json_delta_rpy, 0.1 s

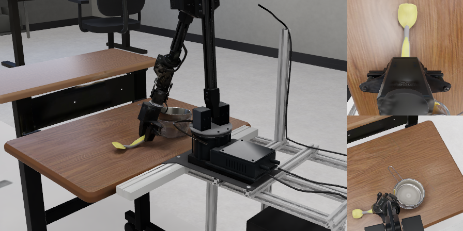R 227 -5 28, 24 20 -95, 96 -19 20, 16. Camera -619 798 524, 64 -69 -35, -73 -68 0

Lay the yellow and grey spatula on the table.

{"arm": {"grip": 0.18}}
